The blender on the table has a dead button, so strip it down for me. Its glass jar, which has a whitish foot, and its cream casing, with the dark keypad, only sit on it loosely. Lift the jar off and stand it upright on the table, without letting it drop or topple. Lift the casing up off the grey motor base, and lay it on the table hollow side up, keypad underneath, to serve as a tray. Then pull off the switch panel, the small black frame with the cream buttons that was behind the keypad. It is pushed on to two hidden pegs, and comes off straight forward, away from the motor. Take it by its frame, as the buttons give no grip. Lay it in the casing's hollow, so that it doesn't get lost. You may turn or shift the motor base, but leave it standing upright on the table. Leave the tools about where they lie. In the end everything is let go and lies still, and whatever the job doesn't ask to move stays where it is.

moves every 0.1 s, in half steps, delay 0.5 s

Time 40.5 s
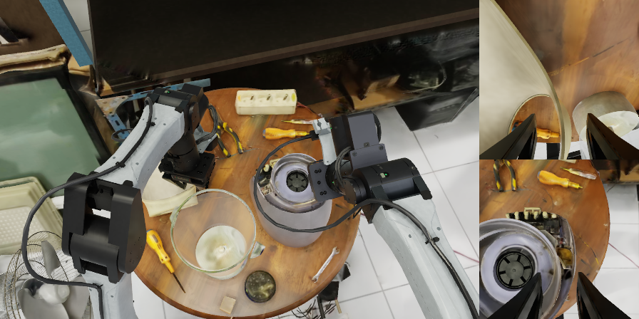C564 R537675320486589544596501527014 L472703326507597478595487471048

R501508502 L499478502
R501508502 L497458505
R501508502 L503432511501502498500
R501508502 L510420509501504496500
R501508502 L507444498497504497500
R498498508507490498495 L530464489497508489500
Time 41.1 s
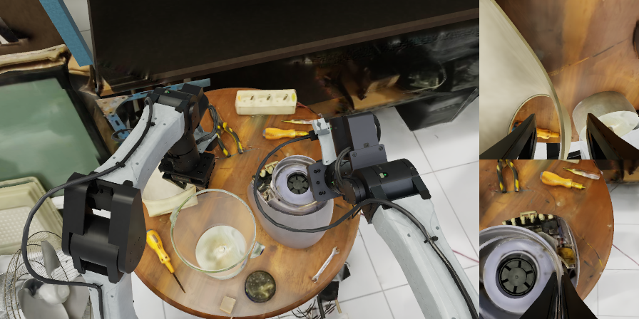C564 R536675321485588545596503527006 L472703326507597478595487471048

R496488515511484499495 L553478487496512482500
R495482519513480499495 L564476494502514478500
R491472527518476501495 L584478502505516472500
R487464532522474502495 L593488502502514469500
R487458534522476502495 L583494505501512471500
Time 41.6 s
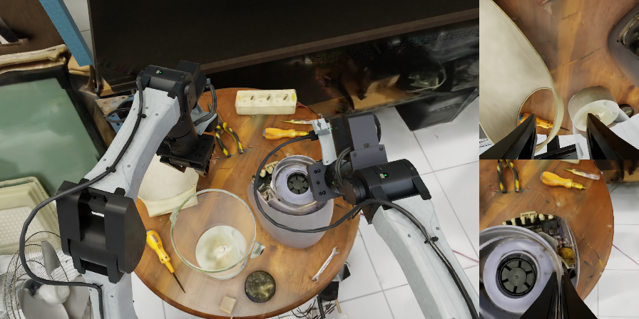C564 R536675321484588545596503527006 L473690330510598483595486471048

R484464531521466499495 L588506513499512471500
R482468528517456498495 L593516516496510470500
R483468526516460500495 L575516516496508476500
R480468528515456500495 L568526510495508478500
R477468525515452500495 L563532504497506479500
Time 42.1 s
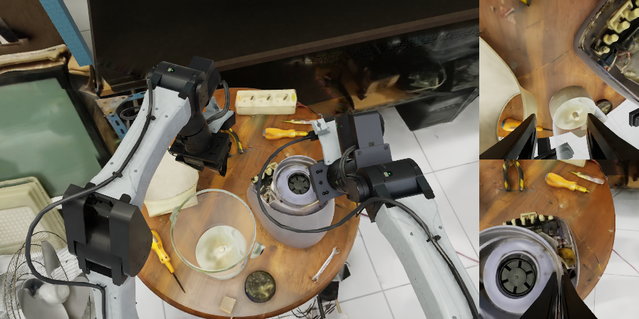C564 R536675321480587544594503535006 L487685329522596484589473464048

R474468526515446500495 L554542506499506481500
R474470522515442500495 L545556503497504487500
R473470518513442499495 L531548502496504491500
R471470515512440501495 L520534503498502493500
R470470513512440501495 L515520504
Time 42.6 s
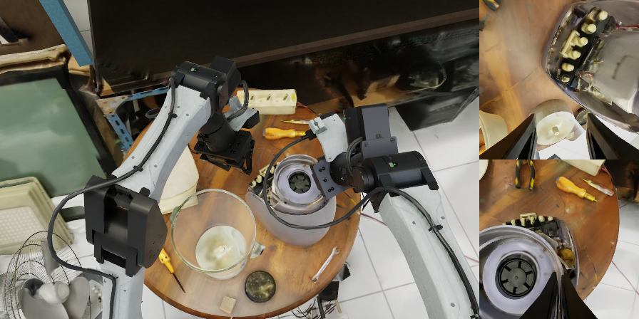C564 R536675324473587541586502552006 L499688331533592480584461461048

R469472508512440501495 L514514502
R470472504510440503495 L511514499
R471472501510440503495 L511514499
R478480496506454502495 L509514498
R484486490503470503495 L506510500
